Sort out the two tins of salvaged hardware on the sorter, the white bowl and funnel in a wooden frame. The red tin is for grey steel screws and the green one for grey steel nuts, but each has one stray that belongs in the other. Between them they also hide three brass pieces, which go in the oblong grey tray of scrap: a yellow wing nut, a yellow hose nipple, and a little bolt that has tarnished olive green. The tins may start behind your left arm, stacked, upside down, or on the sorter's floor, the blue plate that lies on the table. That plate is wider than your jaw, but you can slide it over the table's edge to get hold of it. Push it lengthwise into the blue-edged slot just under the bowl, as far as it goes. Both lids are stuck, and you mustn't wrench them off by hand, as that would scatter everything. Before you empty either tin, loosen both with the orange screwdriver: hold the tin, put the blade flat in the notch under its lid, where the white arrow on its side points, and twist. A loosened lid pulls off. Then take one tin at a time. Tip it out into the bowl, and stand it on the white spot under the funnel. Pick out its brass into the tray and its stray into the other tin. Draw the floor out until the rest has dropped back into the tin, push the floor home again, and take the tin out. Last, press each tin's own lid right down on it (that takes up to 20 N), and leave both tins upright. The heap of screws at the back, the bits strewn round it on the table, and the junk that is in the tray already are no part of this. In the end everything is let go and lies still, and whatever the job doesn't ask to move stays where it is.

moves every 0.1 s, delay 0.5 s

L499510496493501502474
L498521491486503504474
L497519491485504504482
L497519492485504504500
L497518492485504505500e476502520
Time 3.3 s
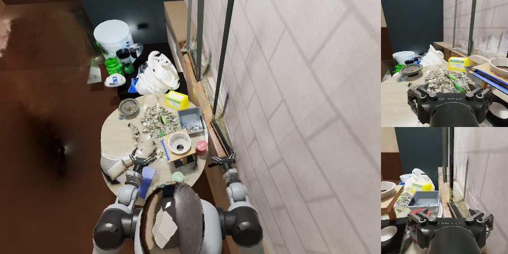C563 R544779365484531594598499517102e572751205 L434779362514530594599499486102e407748201

L498519492486503504500e467498526
L498520492486504504500
L498522490484504505500
L495513495491503505500e440465548
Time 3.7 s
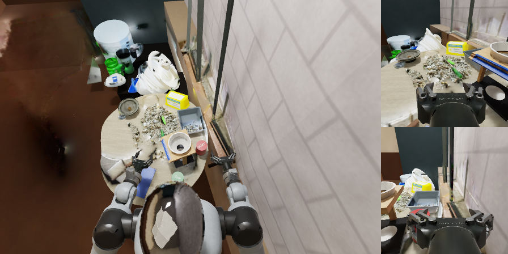C563 R544779365484531594598499517102e572751205 L434789358516549586598499482076e401748205

L498512496493503504500
L499517493490502503500
L496514496491502504500e472476541
L496509497495502502500e479479529
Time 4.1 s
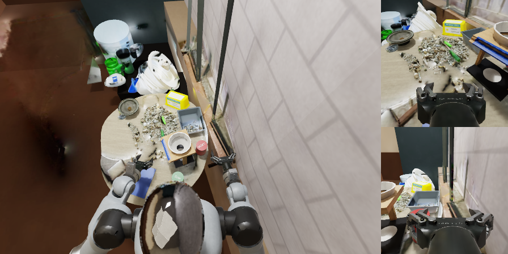C563 R544779365484531594598499517102e572751205 L434796354518566573598498478076e386745214

L497507499496502502500
L498509496494501502500
L497507499495500502500e491489521
L497508498496501502500e490487521
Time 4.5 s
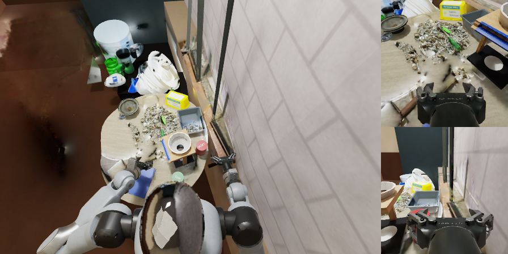C563 R544779365484531594598499517102e572751205 L433802351517577562597499475076e367734232

L497507499496501502500
L497508498495501502500
L497506499497501501500e494489516
L496503500
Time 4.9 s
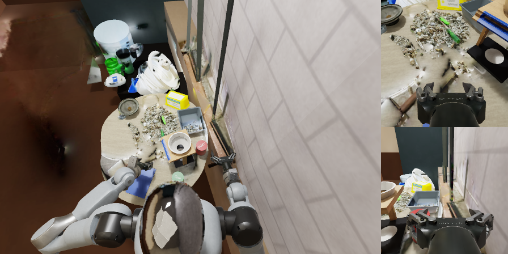C563 R544779365484531594598499517102e572751205 L433806349516583553596499472076e360728243

L498501500
hold
hold
L500512500
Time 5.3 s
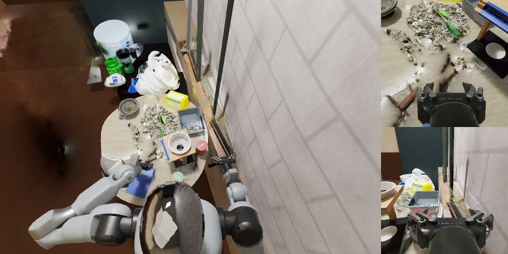C563 R544779365484531594598499517102e572751205 L432809348516587548596499471076e358725250

L500525499500501500500
L500525496e499499509
L497518497e496492512
L494509493
L493504486
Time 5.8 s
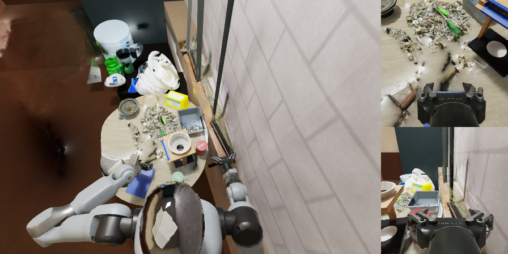C563 R544779365484531594598499517102e572751205 L432810348515587547595499470076e356723251

L494501483
L496499484e491477505
L496500483e492476507
L495500483
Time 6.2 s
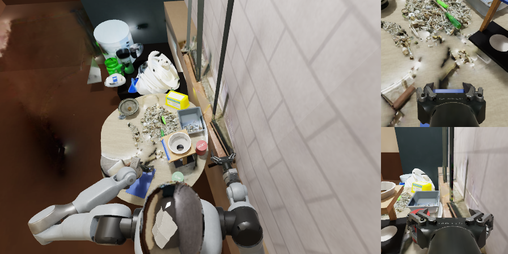C563 R544779365484531594598499517102e572751205 L432818347516587547595499470076e356722253

L496500483
L496500483
L496500483
L496500483
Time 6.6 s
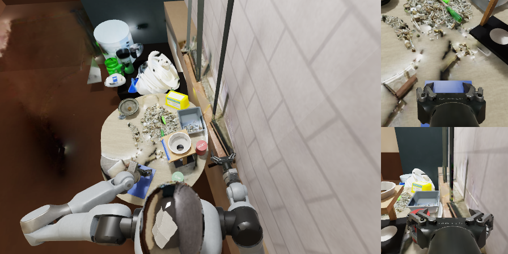C563 R544779365484531594598499517102e572751205 L429818341516587547595499470076e353714253

L496500483
L497500483
L497500483
L496500482
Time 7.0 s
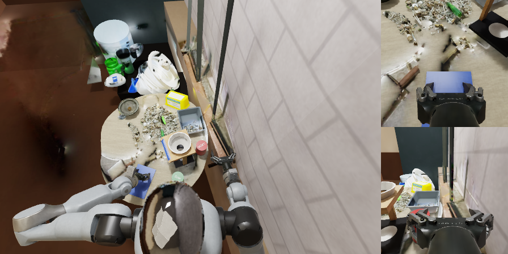C563 R544779365484531594598499517102e572751205 L427818334515587547595499470076e351706254

L498486489502502502460
L500473495504504504460
L500478488508507507468
L496490477511509510487
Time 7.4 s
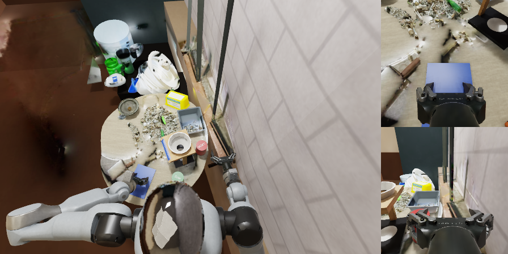C563 R544779365484531594598499517102e572751205 L425818328515587547595499470076e349699255

L495498466510509510500
L493498469511509510500
L492498469510509510500
L491500469510508510500
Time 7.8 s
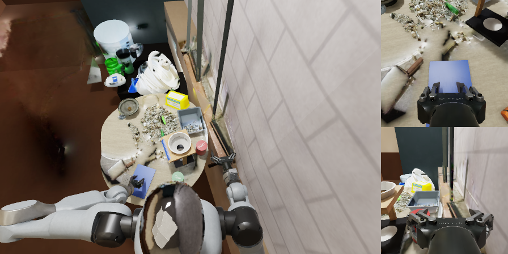C563 R544779365484531594598499517102e572751205 L423812325513585552594507466041e348690257

L489500470511508511500
L489501470511509511500
L488501470511509512500
L487501470511508512500
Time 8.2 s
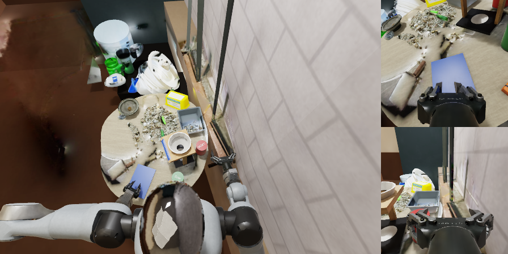C563 R544779365484531594598499517102e572751205 L420809315508575565585529456033e348689257

L488501470510508512500
L487501471511509512500
L488500471511509512500
L487501470511509512500
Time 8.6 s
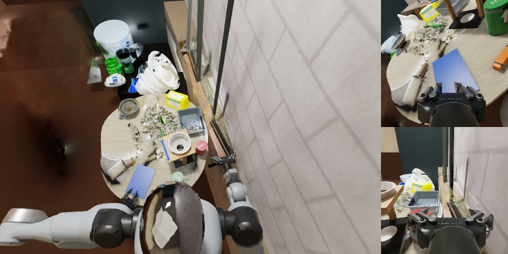C563 R544779365484531594598499517102e572751205 L417806304506563577573550453033e349694253

L488500471512509512500
L487501471511509513500e506508472
L489503474511510512500e507507469
L488504477512509512500
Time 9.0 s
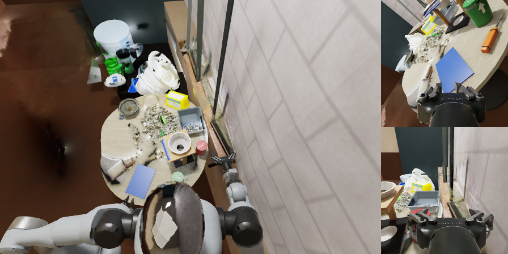C563 R544779365484531594598499517102e572751205 L414805295507551586559567455033e350699247

L489510482513509513500
L491516485512509513500
L491520492511508512500
L493521496510507511500e518518471
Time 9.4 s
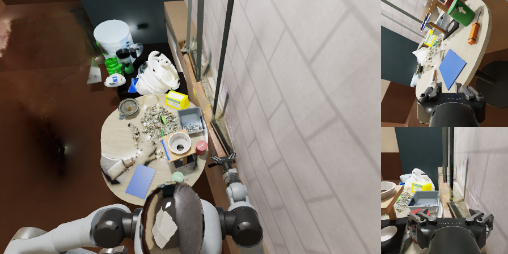C563 R544779365484531594598499517102e572751205 L411803282512536593538585462033e353705236

L495518498508505509500e517516475
L494515499506503507500
L497512499504503505500
L498510501504503504500
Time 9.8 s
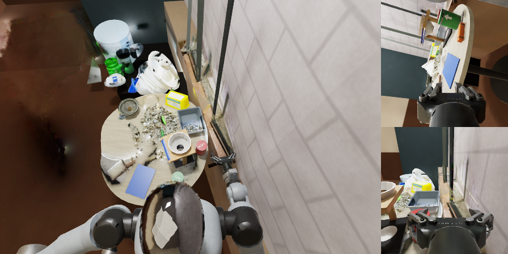C563 R544779365484531594598499517102e572751205 L409807276520521596518595475033e358710223

L498508500504503503500e514507482
L497508500503502503500e514507482
L495509499503501504500
L498509499503502504500
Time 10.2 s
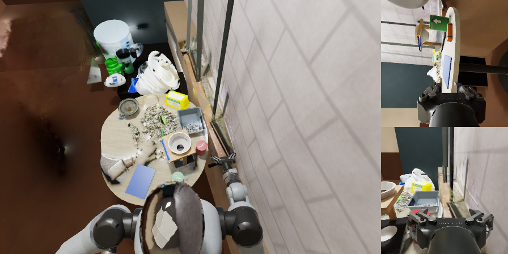C563 R544779365484531594598499517102e572751205 L408813275526514596506599484033e365716215

L499505500
L498502499e505500493
Le505499493
L498501499
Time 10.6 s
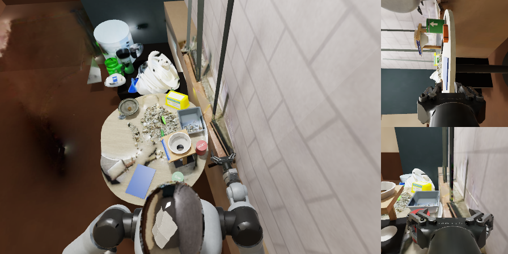C563 R544779365484531594598499517102e572751205 L408816275529510595501599490033e369720210

hold
hold
hold
L502488506494495496500
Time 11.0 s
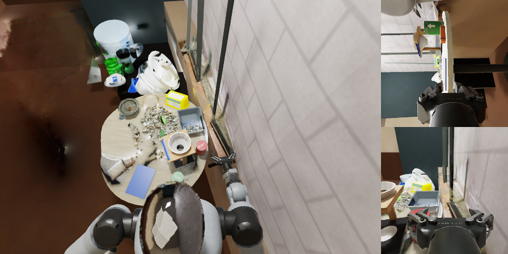C563 R544779365484531594598499517102e572751205 L408817275531508595498600492033e371722209

L504475513488491492500
L511467519488490489500
L513468523489489489500e487459500
L515474525488489489500e491465500
L514479528488489489500
L515484534489490489500
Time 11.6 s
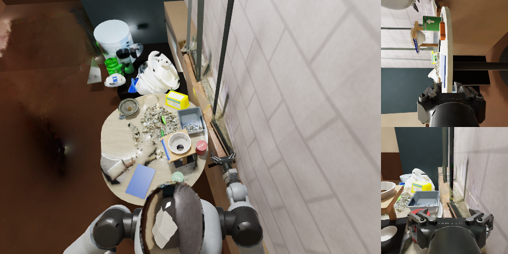C563 R544779365484531594598499517102e572751205 L407816276525515596501599485033e370717208

L516489535488490489500
L517491536488490490500
L518491537489490490500
L517491536489490490500
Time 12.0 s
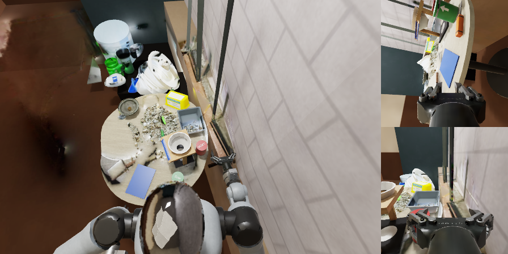C563 R544779365484531594598499517102e572751205 L410807284513531594519593467033e363701210

L516491537489490490500
L517490538489490490500e502510498
L517490538489490490500e505517495
L516490537489489490540
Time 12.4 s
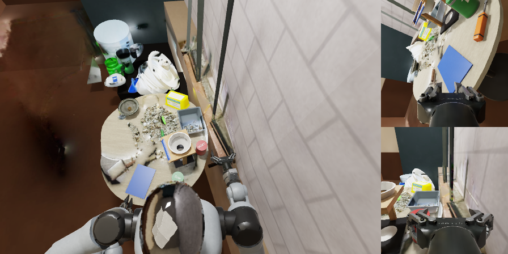C563 R544779365484531594598499517102e572751205 L413806295505545589536582456033e359697215

L515490538489489490540
L515490538489490490531
L515490539490490490512
L513492539488491492500e475497607
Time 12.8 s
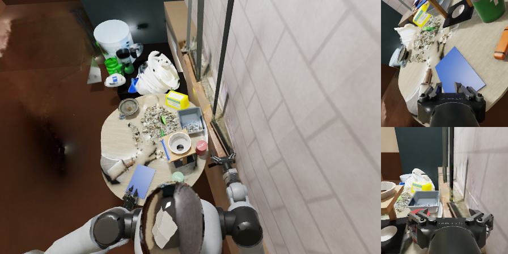C563 R544779365484531594598499517102e572751205 L418805309499562579554567448033e358698217

L512493539486490492500e487494596
L507497540485488492500e495492582
L504503540484487491500e501493571
L502510537485487492500e505497557
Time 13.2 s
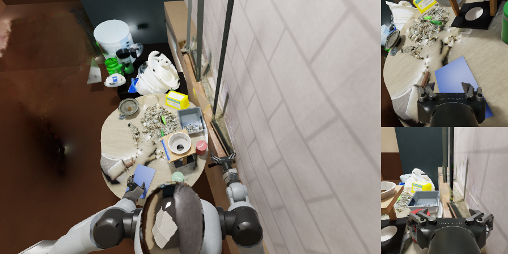C563 R544779365484531594598499517102e572751205 L424804323498577564574545449073e358711226

L500514533487488493500e506501544
L500513526491491495500e506503528
L499513515494494496500
L499512509495496497500
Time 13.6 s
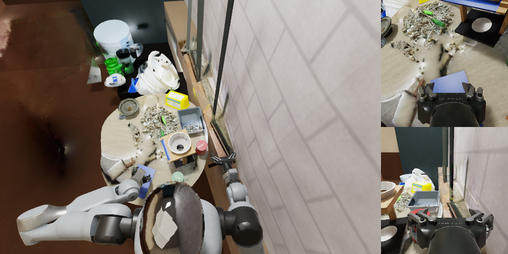C563 R544779365484531594598499517102e572751205 L430804333502585552583528452075e352711254

L499510506496496498500
L500507506497497498500
L500507504497498498500e502496510
L500507505498498499500e501494512
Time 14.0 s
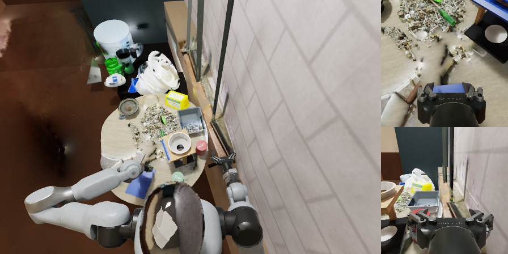C563 R544779365484531594598499517102e572751205 L431809344506593535592509462075e354711272

L499507505498498499500
L500506504497498498500
L499504503
L499501502
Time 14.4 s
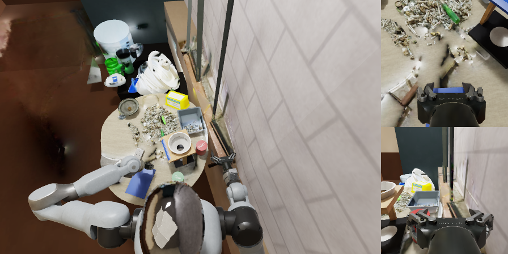C563 R544779365484531594598499517102e572751205 L432812346508595531594503466075e355713274

hold
hold
L500507500
L500515499
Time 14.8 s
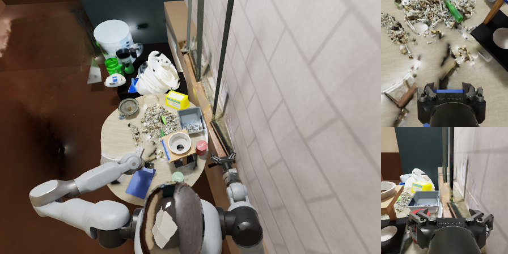C563 R544779365484531594598499517102e572751205 L432815347510596527595499469075e355712278

L498513494
L496506491
L495501487e495486500
L495500482e494483498
L494499481
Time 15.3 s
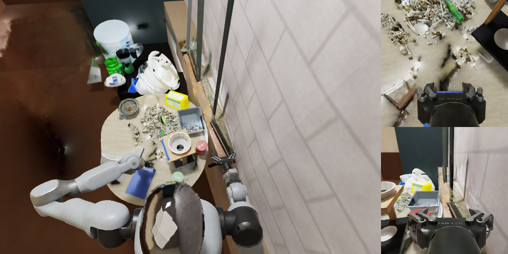C563 R544779365484531594598499517102e572751205 L432816348510596527595499469075e355712278

L494499481
L495500480
L495501479
L495501479
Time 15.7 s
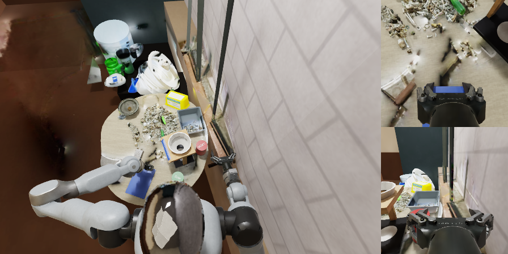C563 R544779365484531594598499517102e572751205 L431820344510596527595499470075e355710277

L494501478
L494502478
L495503481
L496503484
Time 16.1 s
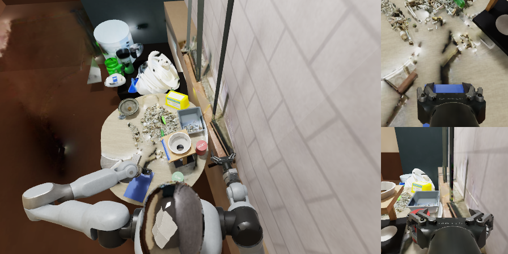C563 R544779365484531594598499517102e572751205 L428819338510596528595499470075e352706274

L497502488
L498502489
L497502489e499494501
L497502487
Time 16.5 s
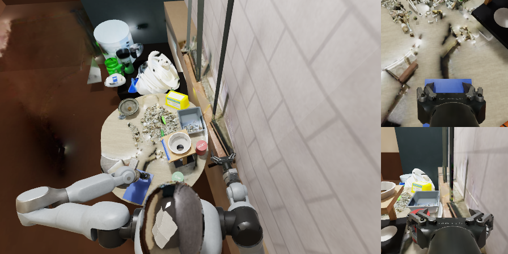C563 R544779365484531594598499517102e572751205 L426819332510595528595499470075e351702270

L496503487
L496503488
L497502490
L498502492
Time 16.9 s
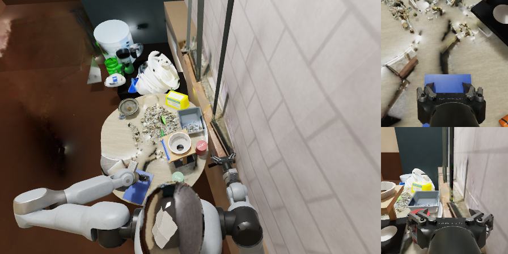C563 R544779365484531594598499517102e572751205 L426819329510595528595499469075e350700268

L499502494
L499502495
L499503495
L499503495
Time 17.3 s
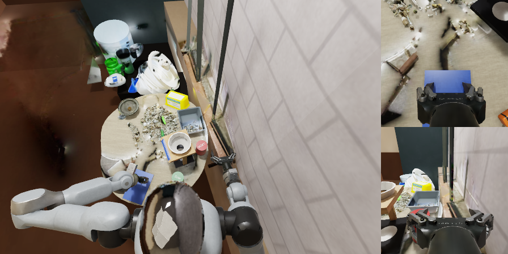C563 R544779365484531594598499517102e572751205 L425819326510595528595499469075e350698268

L499502495
L499502495
L499502495
L499502495
L499502495
L499502495
L499502495
L499502496
L499502497
L499502497
L500502497
L500502497
L499502497
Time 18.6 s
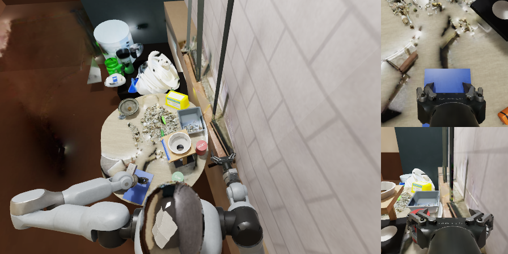C563 R544779365484531594598499517102e572751205 L425819325510596528595499469076e350698267

L499502497
L500502497
L499502497
L499502497
L500502497
L502495505
L504488512
L508489525
L511493535
L509498535
L506500534
L503505523
L500510512
L499507503
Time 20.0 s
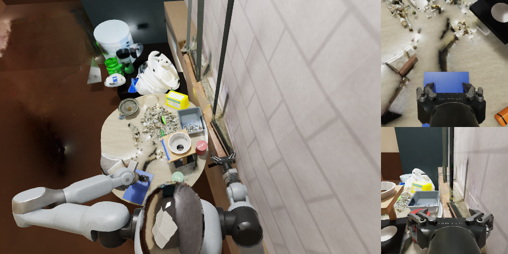C563 R544779365484531594598499517102e572751205 L426817327510596525595498469076e350699269

L498501499
L496499493e498491498
L494499487e497489496
L494500485
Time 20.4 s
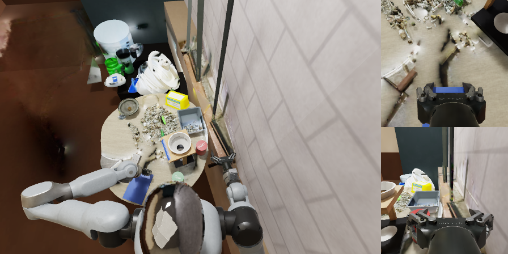C563 R544779365484531594598499517102e572751205 L429819337510596526595499469076e352704275

L495499485
L496499486
L497499488
L498499491
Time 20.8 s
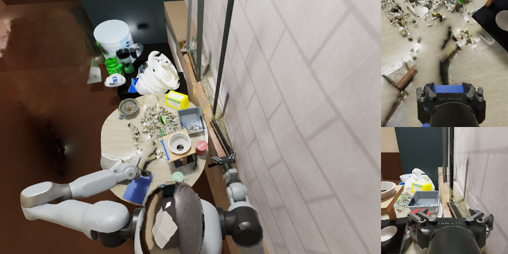C563 R544779365484531594598499517102e572751205 L427820335510596527595499469076e352703274

L499499495
L499499497
L499499496
L498499495
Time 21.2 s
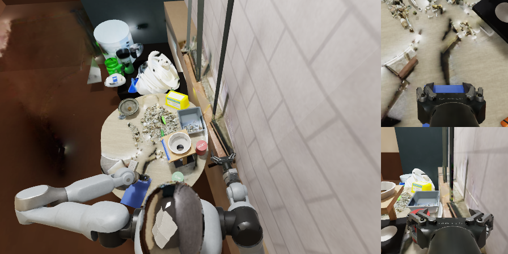C563 R544779365484531594598499517102e572751205 L425820329509596527595499469076e351699271

L498499494
L498499495
hold
hold
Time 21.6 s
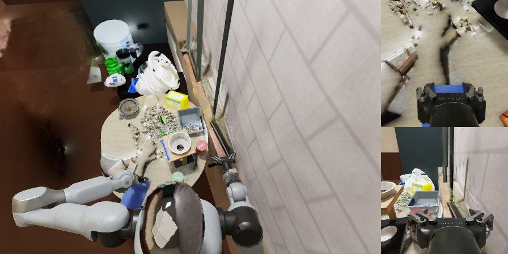C563 R544779365484531594598499517102e572751205 L425820326510596527595499469076e350698269

L501499502
L501499502
L501499502
L501499502
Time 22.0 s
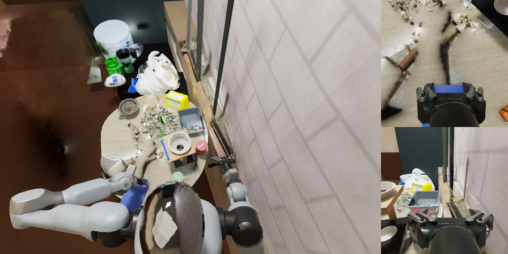C563 R544779365484531594598499517102e572751205 L423820323509596527595499469076e350696267

L501499502
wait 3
L500484502502502502460
L500469502504503503460
L499475493509507505468
L496489481513510507487
L495497469511510508500
L494496470511510508500
L494496472512510508500
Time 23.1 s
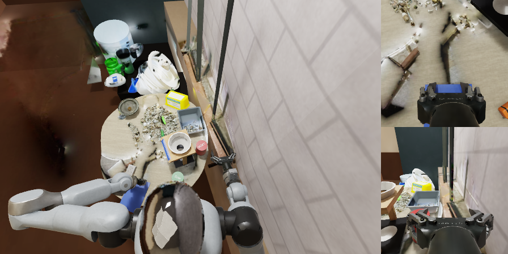C563 R544779365484531594598499517102e572751205 L423818323508596527595501468064e350696267

L492498470511510509500
L492498471511510509500
L492498471511510508500
L490500471511510508500
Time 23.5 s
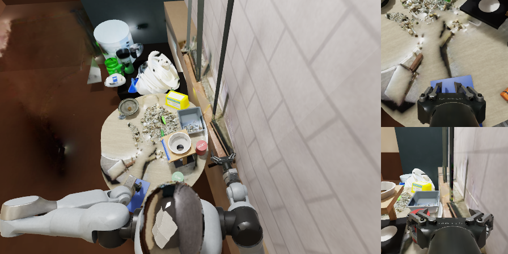C563 R544779365484531594598499517102e572751205 L420811317502589545588520457033e349690261

L488501472511510509500
L489501472511510510500
L489501472512510510500
L489501473512511510500
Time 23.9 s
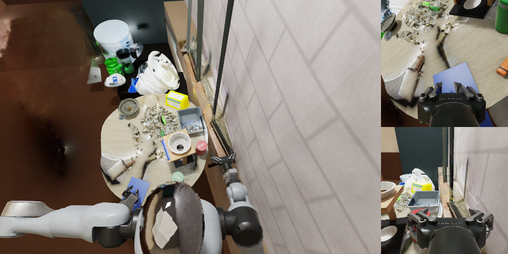C563 R544779365484531594598499517102e572751205 L418808307499579561577540450033e349691260

L488501473512511510500e504523492
L489500474512511510500e501513470
L488500474512510510500
L486498475514510511500e502498443
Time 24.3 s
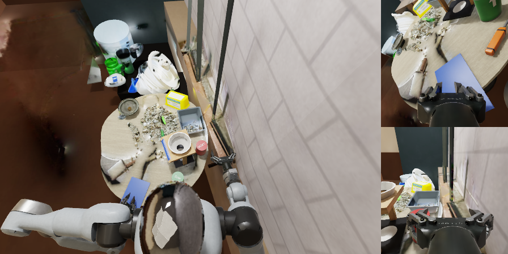C563 R544779365484531594598499517102e572751205 L415806297499566575563559449033e349697261

L484498472515511512500e505496440
L482502472515512513500e508497442
L482507475514512513500e512500447
L486513484514510512500
